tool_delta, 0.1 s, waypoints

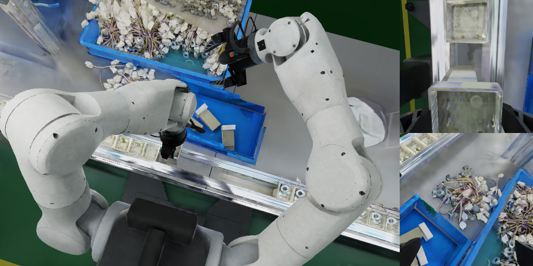R 37 737 379, -67 74 9, -27 -35 90, 79. L -76 905 181, -7 97 -23, 28 25 93, 51. Camera 1114, 1 97 25, 100 -1 0

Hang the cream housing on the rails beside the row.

R500500501500500500501 L501502501500500500487
